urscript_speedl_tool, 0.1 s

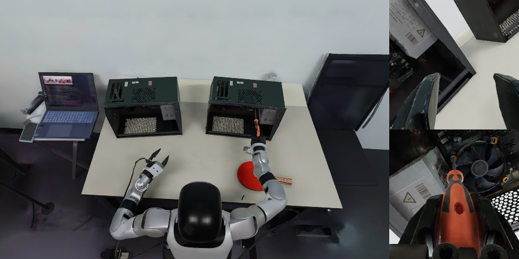R 305 881 613, 8 3 100, -87 -48 9, 22. L -135 923 500, 52 0 86, 70 57 -43, 45. Camera 1047, 1 82 57, 100 -1 0

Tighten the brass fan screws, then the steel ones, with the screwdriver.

speedl(in_tool([-0.013, -0.010, 0.003, -0.01, 0.04, 1.07]), a=5) # right
rq_move(255) # right
speedl(in_tool([0.000, 0.000, 0.000, 0.00, 0.00, 0.00]), a=5) # left
rq_move(110) # left
